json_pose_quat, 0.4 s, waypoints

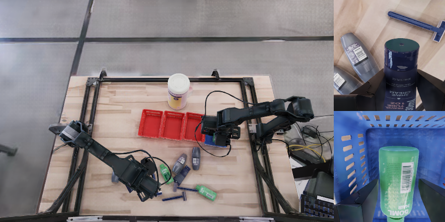R 23 -247 30, 1 1 -100, 16 99 1, 43. L -214 135 124, 0 0 -100, -83 -56 0, 29. Camera -302 3 1050, 41 1 -91, 0 -100 -1
{"right": {"position": [0.023, -0.247, 0.030], "rotation": [0.004, 0.081, 0.997, 0.003], "gripper": 0.043}, "left": {"position": [-0.214, 0.135, 0.124], "rotation": [0.001, -0.882, 0.472, 0.000], "gripper": 0.029}}

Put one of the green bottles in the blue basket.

{"right": {"position": [0.023, -0.249, 0.089], "rotation": [0.005, 0.080, 0.997, -0.001]}, "left": {"position": [-0.214, 0.136, 0.124], "rotation": [0.001, -0.882, 0.471, 0.001], "gripper": 0.018}}
